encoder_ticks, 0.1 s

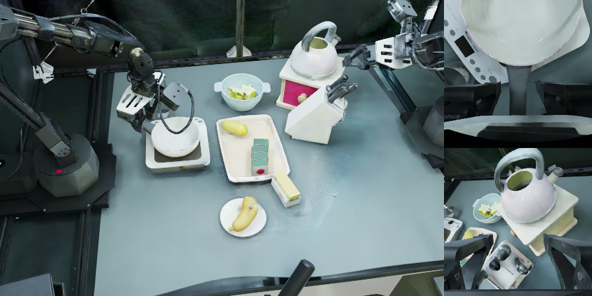R joints 14 -39 58 -61 61 121, 104 -218 197, 65 51 -57, 34 -86 -37, 62. L joints 27 -19 52 1 57 57, 103 290 73, 0 0 -100, -86 51 0, 42. Camera -663 212 786, 67 -10 -73, -14 -99 0
2204,1602,2702,1357,2736,3424,62,2358,1829,2643,2055,2692,2692,42

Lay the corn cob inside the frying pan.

2204,1602,2702,1357,2736,3424,62,2358,1827,2638,2053,2698,2693,44
